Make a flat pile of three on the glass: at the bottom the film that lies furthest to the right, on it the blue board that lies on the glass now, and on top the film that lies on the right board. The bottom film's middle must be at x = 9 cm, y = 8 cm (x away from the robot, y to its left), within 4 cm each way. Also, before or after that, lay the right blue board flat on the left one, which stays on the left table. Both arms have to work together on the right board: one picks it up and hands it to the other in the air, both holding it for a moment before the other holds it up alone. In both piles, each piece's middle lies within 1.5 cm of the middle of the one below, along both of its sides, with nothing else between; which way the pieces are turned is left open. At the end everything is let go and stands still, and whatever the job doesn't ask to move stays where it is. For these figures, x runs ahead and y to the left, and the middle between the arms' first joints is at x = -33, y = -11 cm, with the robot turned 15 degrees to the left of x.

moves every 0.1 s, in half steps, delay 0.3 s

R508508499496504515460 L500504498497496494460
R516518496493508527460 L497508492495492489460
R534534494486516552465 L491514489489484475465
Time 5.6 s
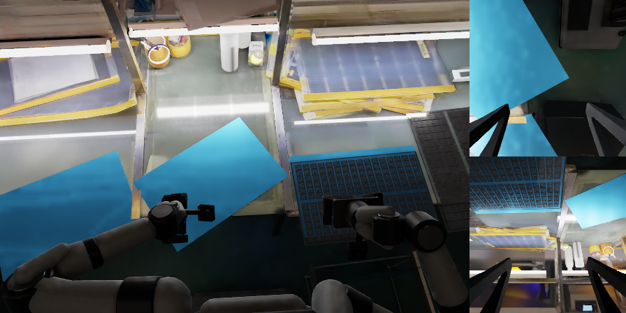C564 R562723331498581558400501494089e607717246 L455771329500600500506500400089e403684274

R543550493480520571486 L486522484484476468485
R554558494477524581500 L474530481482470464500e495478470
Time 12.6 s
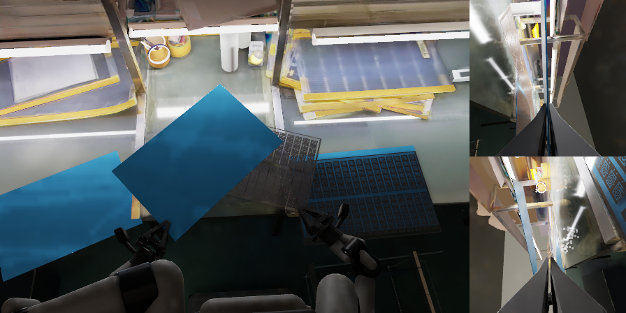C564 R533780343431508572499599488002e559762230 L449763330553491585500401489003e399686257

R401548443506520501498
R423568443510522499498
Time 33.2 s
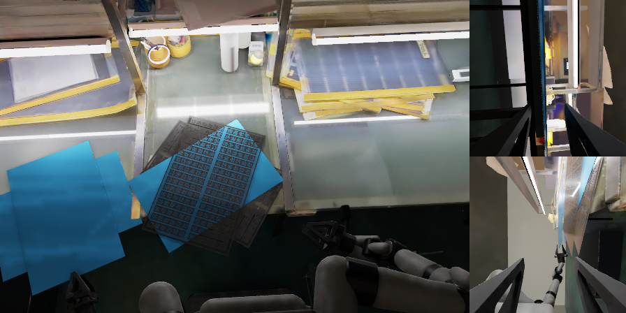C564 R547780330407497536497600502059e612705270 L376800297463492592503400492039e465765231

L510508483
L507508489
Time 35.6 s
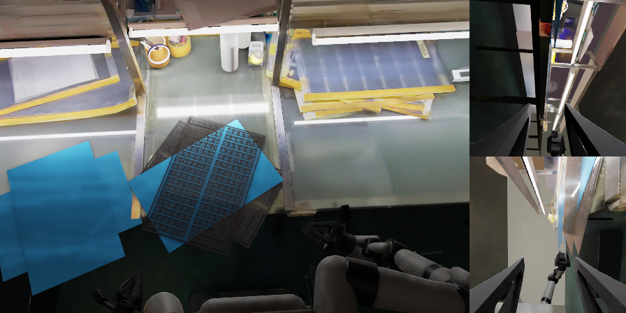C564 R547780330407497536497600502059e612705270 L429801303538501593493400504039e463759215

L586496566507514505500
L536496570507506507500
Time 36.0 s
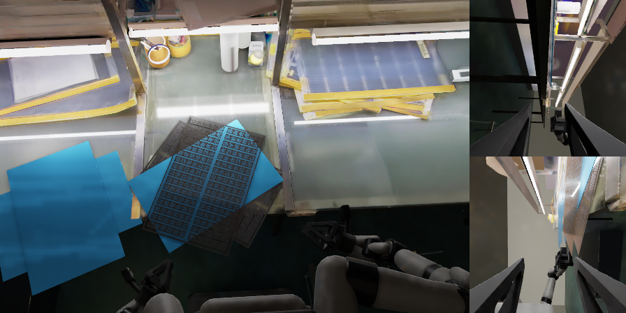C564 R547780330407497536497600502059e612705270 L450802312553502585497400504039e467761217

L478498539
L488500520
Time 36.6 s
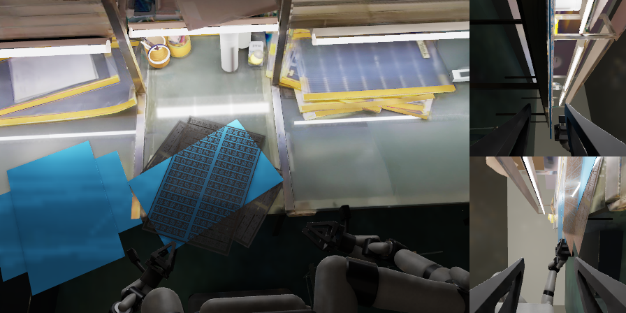C564 R547780330407497536497600502059e612705270 L449801323553501585500400501039e466764225

L496498504
hold
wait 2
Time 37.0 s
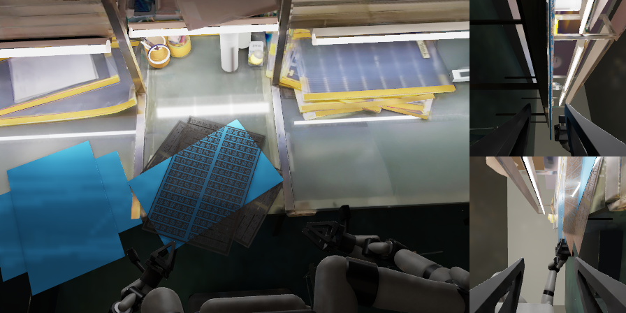C564 R547780330407497536497600502059e612705270 L449801323553501585500400501039e465764225

hold
L500498500502500500461
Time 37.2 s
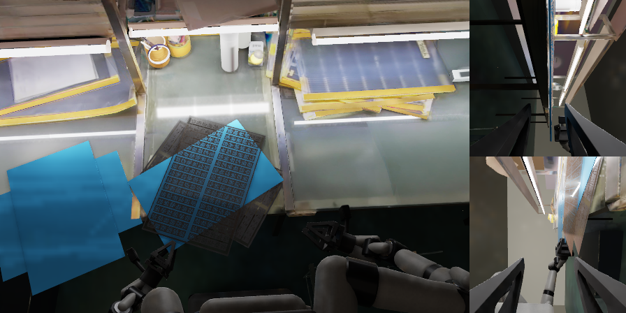C564 R547780330407497536497600502059e612705270 L448801323553501585500400501039e465764225

L500496500502500500461
L500498500500500500476
hold
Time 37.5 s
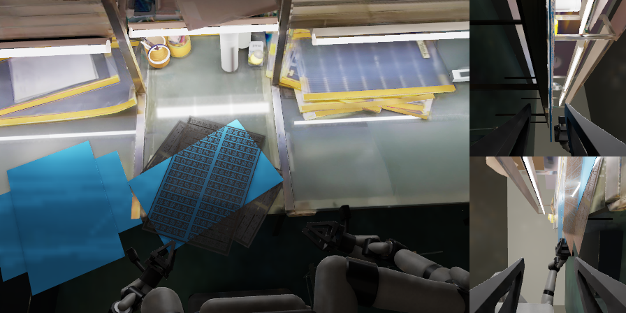C564 R547780330407497536497600502059e612705270 L448801324553501585500400501024e465764226

L500496500504500500500
L500492498508500497500
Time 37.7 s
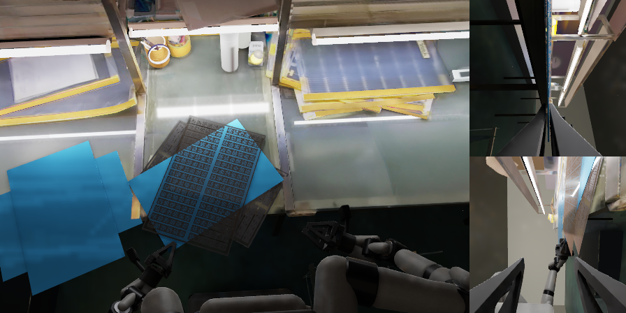C564 R547780330407497536497600502059e612705270 L448801324553499585499400500002e465764226

L502482500511500495500
L504474502515500494498
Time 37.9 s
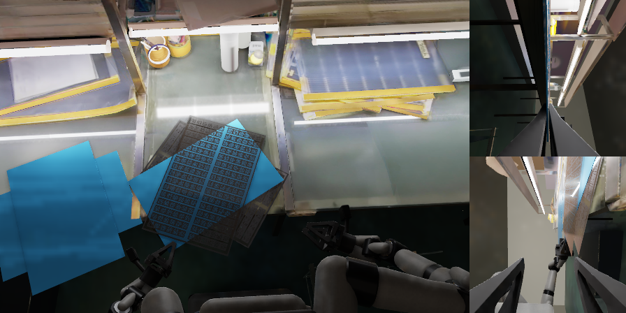C564 R547780330407497536497600502059e612705270 L448801324553499585500400500002e465764225

L515472506513500494498
L521474510508500497498
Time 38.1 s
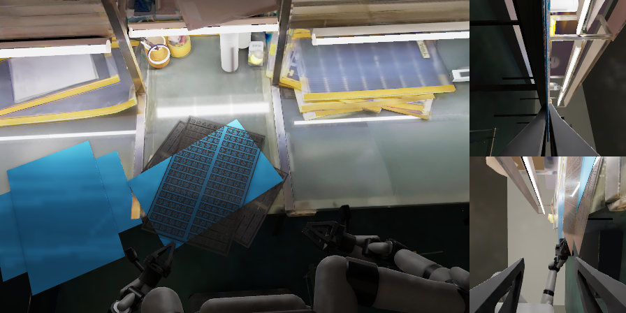C564 R547780330407497536497600502059e612705270 L448800323553498585499400498003e465764225

L526480513506500499498
L526488515508500497498
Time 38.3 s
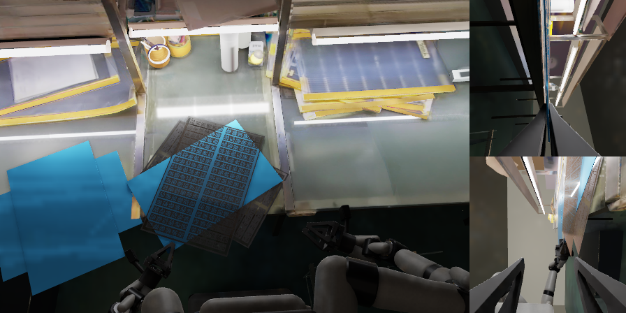C564 R547780330407497536497600502059e612705270 L448800323553495585498400496003e465764224

L521498510508500497498
L511500507508500497498
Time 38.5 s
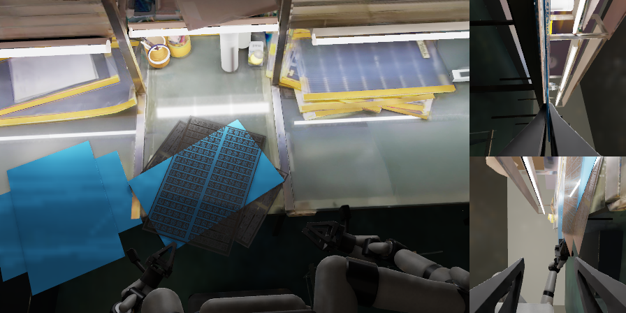C564 R547780330407497536497600502059e612705270 L450799324553496585499400496003e466764224

L504500504
L503498506
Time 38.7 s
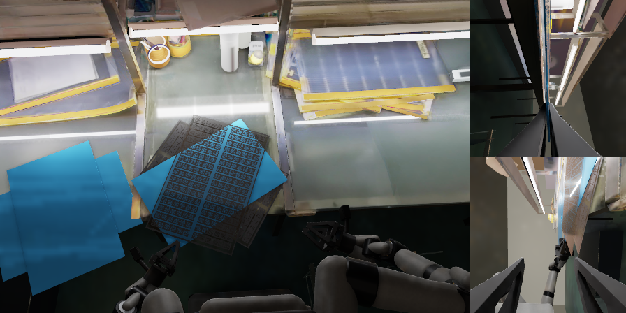C564 R547780330407497536497600502059e612705270 L452800324553495584498400495003e467764224

L503494506
L503492506e507502507
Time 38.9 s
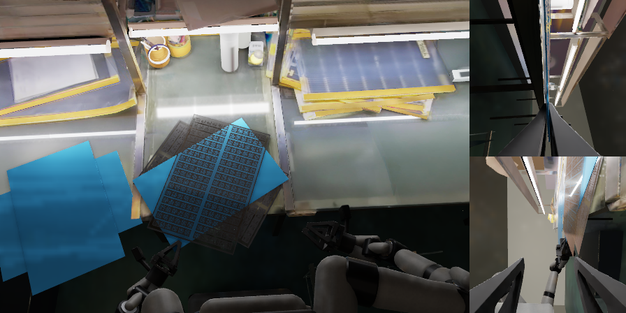C564 R547780330407497536497600502059e612705270 L453801324553494585497400494003e466764224

L503492506
L503492506
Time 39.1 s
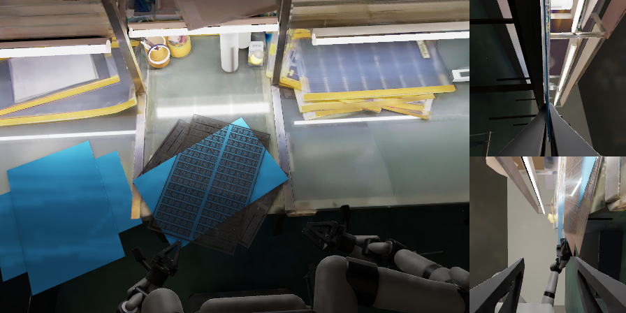C564 R547780330407497536497600502059e612705270 L453801324553493585497400494003e466764224

L502492504
L502492504
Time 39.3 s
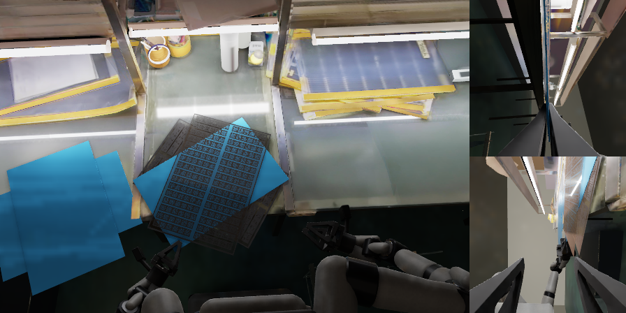C564 R547780330407497536497600502059e612705270 L453801325553493584497400493003e466764225

L500492504
L500492504
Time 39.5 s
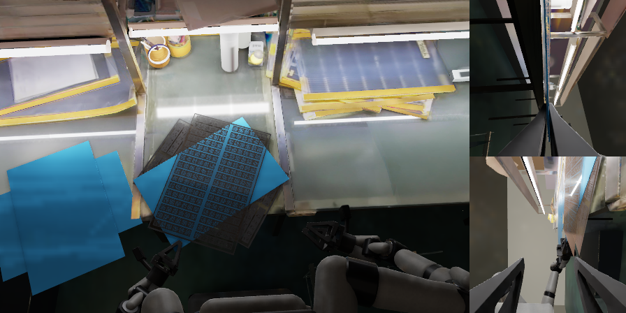C564 R547780330407497536497600502059e612705270 L453801325553493584497400493003e467764225

L500494504
L500494502
L500494502
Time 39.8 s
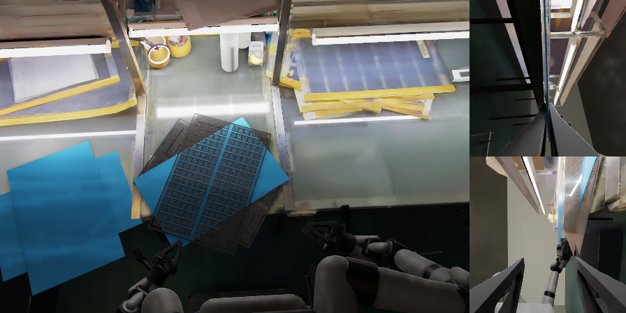C564 R547780330407497536497600502059e612705270 L453801325553493584497400493003e467764225

L500500502496500502538
L500504502490500503538
L498510500491500505528
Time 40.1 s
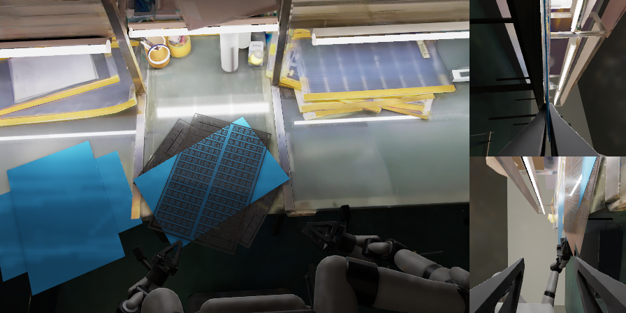C564 R547780330407497536497600502059e612705270 L453801325553493584497400493003e467764225

L497514494494498503508
L496514482494500503500
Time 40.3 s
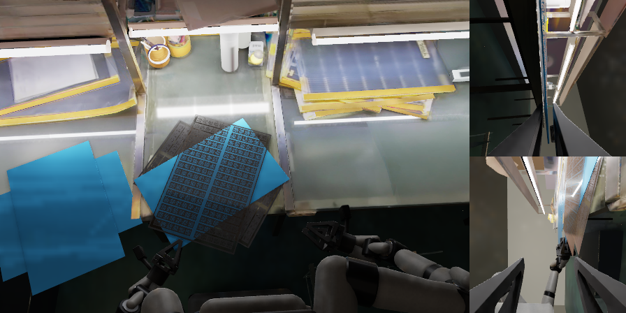C564 R547780330407497536497600502059e612705270 L454799326554493584497400493032e468764226

L495514472492500503500
L488514449491502505500
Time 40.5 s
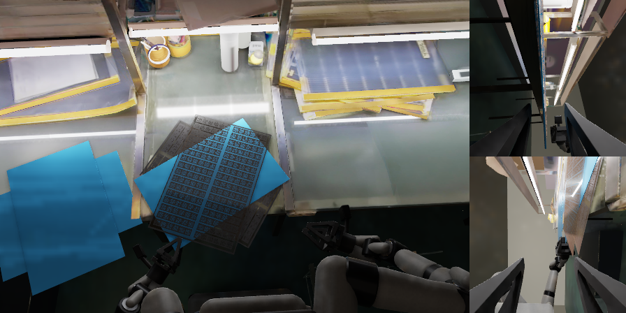C564 R547780330407497536497600502059e612705270 L453799326554494584497400494039e468765226

L485516427488504503500
L485518427488506503500
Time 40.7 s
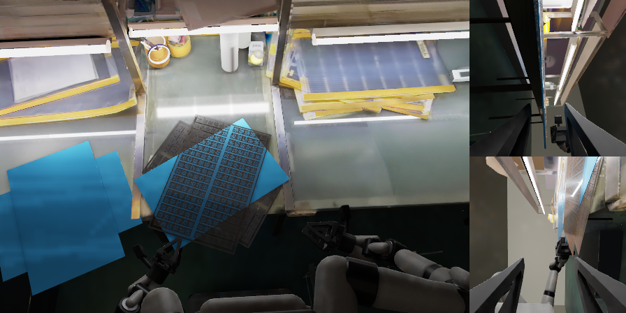C564 R547780330407497536497600502059e612705270 L452799324553494584498400494039e468764225

L491516441490506503500
L498512466492504503500
